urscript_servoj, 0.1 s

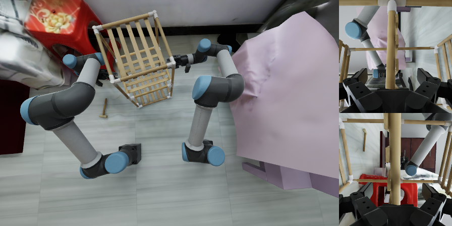R joints -189 -37 64 -28 -19 91, 661 -34 295, -18 98 -1, 0 1 100, 85. L joints -169 -40 71 -31 -157 -90, 575 319 290, -20 -98 0, 0 0 -100, 84. Camera 168 1 1104, 15 -4 -99, -6 -100 3
servoj([-3.3015, -0.6420, 1.1115, -0.4943, -0.3350, 1.5922]) # right
rq_move(1) # right
servoj([-2.9449, -0.6925, 1.2342, -0.5455, -2.7441, -1.5724]) # left
rq_move(2) # left

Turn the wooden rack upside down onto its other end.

servoj([-3.3346, -0.6303, 1.0796, -0.4715, -0.3655, 1.5892]) # right
rq_move(0) # right
servoj([-2.8956, -0.6869, 1.2089, -0.5250, -2.6962, -1.5720]) # left
rq_move(0) # left
